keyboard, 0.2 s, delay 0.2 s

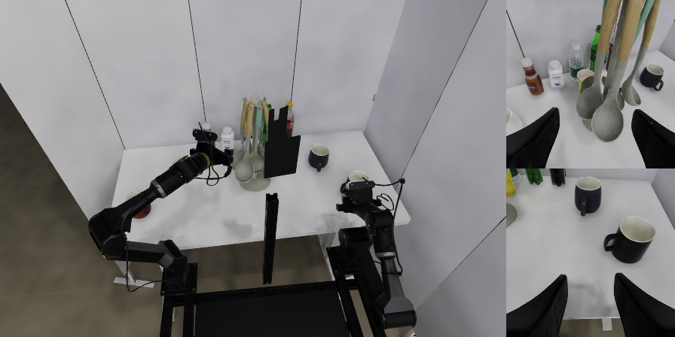R 339 858 694, -7 57 82, 99 -5 12, 43. L -109 715 788, 34 43 83, 93 -6 -35, 70. Camera 1044, 0 71 70, 100 0 0

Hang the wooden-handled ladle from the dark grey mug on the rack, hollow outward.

-
